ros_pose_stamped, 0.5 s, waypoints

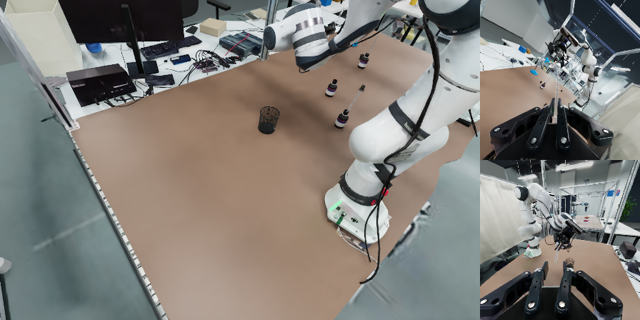R 524 55 465, -34 88 -34, 93 36 0, 36. L 459 219 398, -1 -99 -12, -79 -7 61, 9. Camera -57 1143 755, 46 -46 -76, -63 -77 8
right_pose: {position: {x: 0.5240, y: 0.0553, z: 0.4650}, orientation: {x: -0.463, y: -0.676, z: -0.325, w: 0.472}}
right_gripper: {position: 0.0357}
left_pose: {position: {x: 0.4594, y: 0.2194, z: 0.3981}, orientation: {x: 0.673, y: -0.330, z: 0.286, w: 0.597}}
left_gripper: {position: 0.0086}

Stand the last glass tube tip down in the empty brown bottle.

right_pose: {position: {x: 0.4964, y: 0.1250, z: 0.4327}, orientation: {x: -0.462, y: -0.677, z: -0.319, w: 0.475}}
right_gripper: {position: 0.0361}
left_pose: {position: {x: 0.4621, y: 0.2187, z: 0.3983}, orientation: {x: 0.674, y: -0.329, z: 0.287, w: 0.596}}
left_gripper: {position: 0.0000}
